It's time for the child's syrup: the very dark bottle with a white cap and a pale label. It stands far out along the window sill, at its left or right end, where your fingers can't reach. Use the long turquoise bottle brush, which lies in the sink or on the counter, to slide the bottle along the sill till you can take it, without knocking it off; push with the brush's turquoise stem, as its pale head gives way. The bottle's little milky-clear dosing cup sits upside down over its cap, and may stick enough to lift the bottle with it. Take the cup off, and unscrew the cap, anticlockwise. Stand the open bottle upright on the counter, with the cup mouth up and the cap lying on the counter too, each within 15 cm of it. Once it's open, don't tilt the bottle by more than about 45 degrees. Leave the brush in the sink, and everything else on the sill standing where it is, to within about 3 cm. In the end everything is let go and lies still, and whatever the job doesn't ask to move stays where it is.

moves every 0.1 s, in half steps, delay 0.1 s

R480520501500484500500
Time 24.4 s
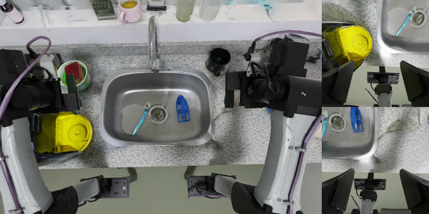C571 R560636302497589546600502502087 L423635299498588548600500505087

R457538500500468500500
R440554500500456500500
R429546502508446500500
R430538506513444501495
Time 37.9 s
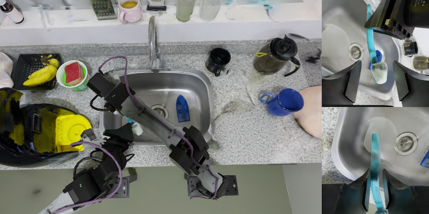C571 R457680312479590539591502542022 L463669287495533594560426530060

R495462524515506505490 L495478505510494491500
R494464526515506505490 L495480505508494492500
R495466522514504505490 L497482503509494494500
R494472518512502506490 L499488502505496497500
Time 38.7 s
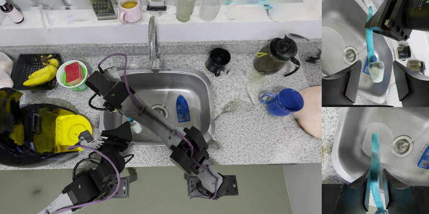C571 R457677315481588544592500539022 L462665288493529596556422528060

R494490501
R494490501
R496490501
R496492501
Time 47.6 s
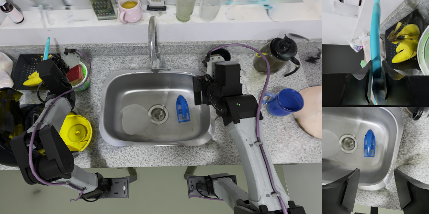C571 R539658318488576564598501517066 L375661354445522581534594497017

R499510502 L479450542507514529490
R500508502 L481448539508512527490
R500508502 L479450540510512524490
R500508500 L480458536509510522490
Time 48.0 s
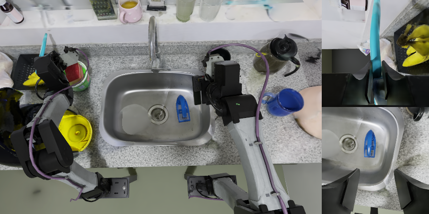C571 R538658318488576564598501518066 L372659358445519582525597494017

L481462533509510521490
L481460533509510521490
L483460533509510521490
L483460531511510520490
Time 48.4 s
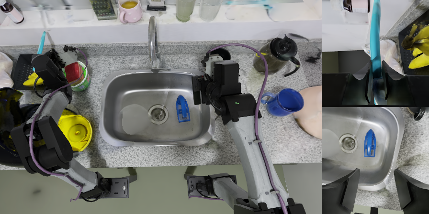C571 R538658318488576563598501518066 L369658360445517582517598491017

L488462526512510516490
L491464523513510511490
L494464520512510509490
L494464520512510509490
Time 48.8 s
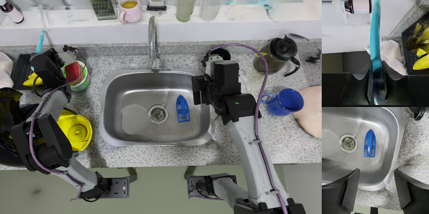C571 R538658318488576563598501518066 L368658361445516582514599490017

L494464520512508509490
L494464520514508509490
L495470515512506507490
L498480511510506506490
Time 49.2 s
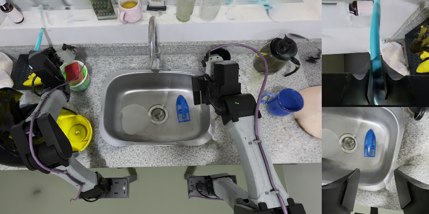C571 R538659318488576563598501518066 L367655363447513584511599492017

L501488506505504503490
L501494504
hold
hold
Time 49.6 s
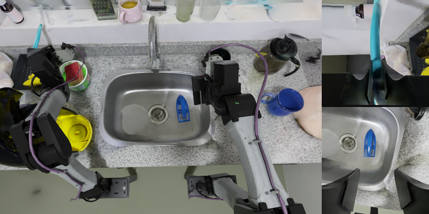C571 R538659318488576563598501518066 L367653364449509585509599495017

L500504498
L500504498
L500504498
L500504498
L500504498
L500504498
L500504498
L500504498
L471504499500484500490
L443504501500470500490
L418502501500458500490
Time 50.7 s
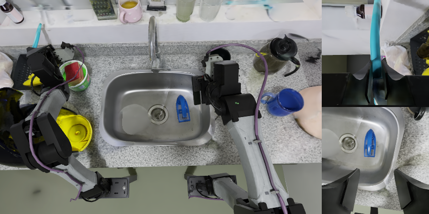C571 R538659318488576563598501518066 L366653365447508585509600496017

L406506491498448499490
L404512486495450495490
L408518485494452493490
L414524485492462494490
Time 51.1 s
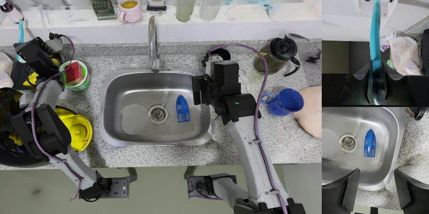C571 R538659318488576563598501518066 L353650368431504572507600501017

L421528488492470492490
L432530500492480492490
L443528511492488492490
L457528528492496494490
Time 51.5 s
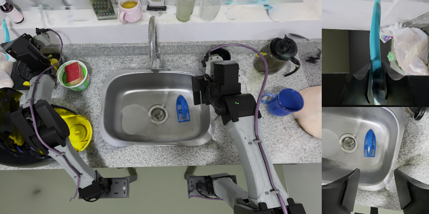C571 R538659318488576563598501518066 L340650368422503563507600503017

L471532542490502494490
L477534553490506492490
L480536556490510492490
L481536558488512493490
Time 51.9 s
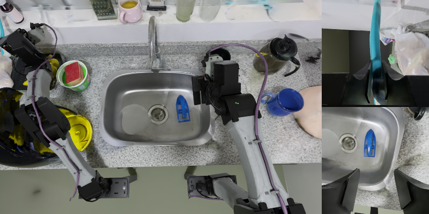C571 R538659318488577563598501518066 L334650375422502562506600504017

L479538558488514493490
L486540546488514493490
L496544534486516491490
L507546521484516492490
